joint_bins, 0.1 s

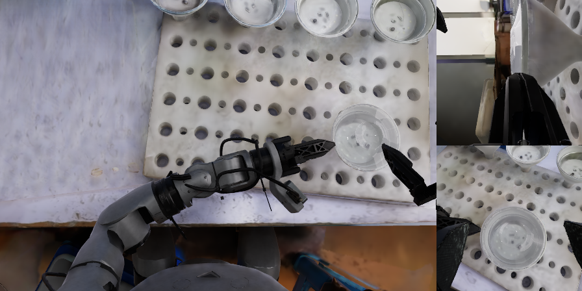R joints 23 -78 -73 -22 75 82 33, 228 -281 251, 74 30 -60, 37 -93 -2, 82. L joints -41 5 -58 11 59 -11 -3, 238 -201 138, 24 -97 -1, 0 1 -100, 0. Camera 143 5 701, 17 -4 -98, -1 -100 4

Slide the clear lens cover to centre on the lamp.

128 128 128 128 128 128 128 255 128 128 128 128 128 128 128 0
